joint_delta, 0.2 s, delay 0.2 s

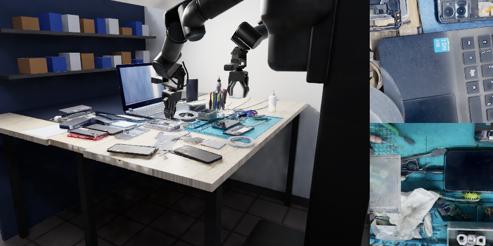R joints -62 -65 99 -138 -16 73 38, 269 -247 121, -1 0 -100, 100 -1 -1, 63. L joints -67 2 -104 -40 130 38 39, 511 7 42, 19 -5 -98, -13 -99 3, 16. Camera -266 1089 352, 52 -82 -26, -84 -54 0

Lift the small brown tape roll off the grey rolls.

R500500500500500500500496 L519488515529469505485499
